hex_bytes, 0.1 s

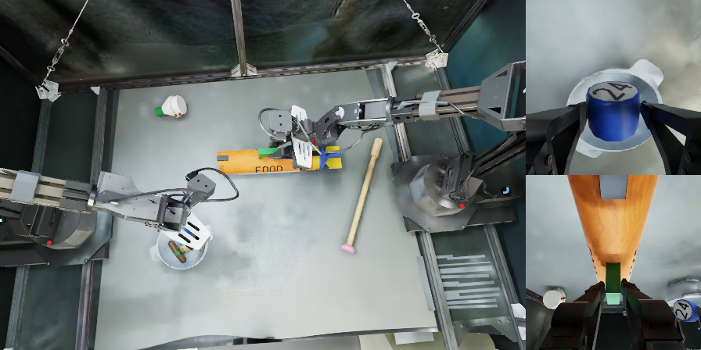R 14 745 311, -68 73 -4, 5 -1 -100, 16. L -194 752 110, 1 100 0, 83 -1 -56, 52. Camera 835, -1 95 32, 100 1 0

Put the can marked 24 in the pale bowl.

800800800800800800FFF8017FF82C8008008006B0
